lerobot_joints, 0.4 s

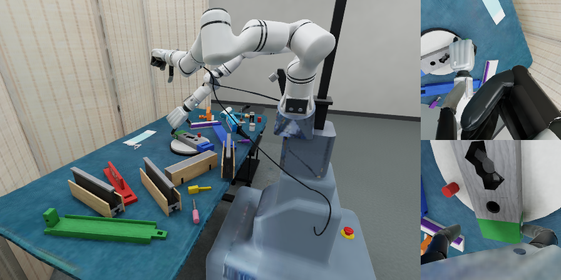R joints 108 -106 -32 -37 52 -2 -107, 549 -46 68, 5 -50 -86, 58 72 -38, 86, tips -5 74 141, -12 148 152, -15 87 76, -34 79 72, -51 80 66. L joints -54 -67 -46 -91 58 26 37, 553 53 368, 26 -52 -81, 66 -51 54, 76, tips 5 76 139, 18 144 151, 21 87 84, 37 78 73, 54 80 67. Camera 1 906 486, 34 -85 -40, -93 -37 -1
{"right_j1.pos": 108.0, "right_j2.pos": -105.5, "right_j3.pos": -32.0, "right_j4.pos": -37.0, "right_j5.pos": 51.6, "right_j6.pos": -2.4, "right_j7.pos": -106.6, "right_grip.pos": 83, "right_thumb_x.pos": -4.8, "right_thumb_y.pos": 74.3, "right_thumb_z.pos": 141.3, "right_index_x.pos": -12.5, "right_index_y.pos": 147.6, "right_index_z.pos": 152.5, "right_middle_x.pos": -15.4, "right_middle_y.pos": 86.8, "right_middle_z.pos": 76.4, "right_ring_x.pos": -34.2, "right_ring_y.pos": 78.7, "right_ring_z.pos": 72.5, "right_little_x.pos": -51.4, "right_little_y.pos": 80.2, "right_little_z.pos": 66.2, "left_j1.pos": -53.6, "left_j2.pos": -67.3, "left_j3.pos": -45.6, "left_j4.pos": -91.2, "left_j5.pos": 58.2, "left_j6.pos": 25.6, "left_j7.pos": 37.5, "left_grip.pos": 73, "left_thumb_x.pos": 5.2, "left_thumb_y.pos": 76.4, "left_thumb_z.pos": 139.1, "left_index_x.pos": 18.3, "left_index_y.pos": 143.6, "left_index_z.pos": 151.4, "left_middle_x.pos": 21.2, "left_middle_y.pos": 86.7, "left_middle_z.pos": 83.7, "left_ring_x.pos": 37.0, "left_ring_y.pos": 77.7, "left_ring_z.pos": 72.5, "left_little_x.pos": 54.3, "left_little_y.pos": 80.3, "left_little_z.pos": 67.3}

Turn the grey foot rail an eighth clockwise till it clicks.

{"right_j1.pos": 112.3, "right_j2.pos": -102.9, "right_j3.pos": -33.4, "right_j4.pos": -48.5, "right_j5.pos": 60.3, "right_j6.pos": 8.3, "right_j7.pos": -102.4, "right_grip.pos": 88, "right_thumb_x.pos": -4.8, "right_thumb_y.pos": 74.6, "right_thumb_z.pos": 141.2, "right_index_x.pos": -12.5, "right_index_y.pos": 147.7, "right_index_z.pos": 152.5, "right_middle_x.pos": -15.4, "right_middle_y.pos": 86.8, "right_middle_z.pos": 76.4, "right_ring_x.pos": -34.2, "right_ring_y.pos": 78.7, "right_ring_z.pos": 72.5, "right_little_x.pos": -51.4, "right_little_y.pos": 80.2, "right_little_z.pos": 66.2, "left_j1.pos": -53.6, "left_j2.pos": -67.3, "left_j3.pos": -45.6, "left_j4.pos": -91.2, "left_j5.pos": 58.2, "left_j6.pos": 25.6, "left_j7.pos": 37.5, "left_grip.pos": 79, "left_thumb_x.pos": 5.1, "left_thumb_y.pos": 76.7, "left_thumb_z.pos": 138.9, "left_index_x.pos": 18.3, "left_index_y.pos": 143.2, "left_index_z.pos": 151.4, "left_middle_x.pos": 21.2, "left_middle_y.pos": 86.7, "left_middle_z.pos": 83.7, "left_ring_x.pos": 37.0, "left_ring_y.pos": 77.7, "left_ring_z.pos": 72.5, "left_little_x.pos": 54.3, "left_little_y.pos": 80.3, "left_little_z.pos": 67.3}
